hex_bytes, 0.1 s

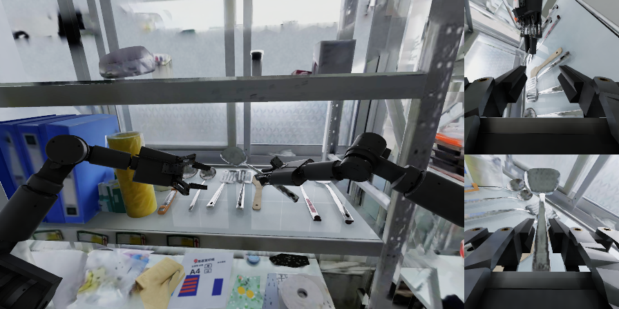R 101 303 659, -45 39 80, 77 -28 57, 21. L -92 272 577, 83 41 38, -14 81 -56, 49. Base. Camera 403, -1 32 95, 100 2 0

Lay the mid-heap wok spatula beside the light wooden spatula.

77C870812762774919FFF7F57FF7F98008008005D6800800800
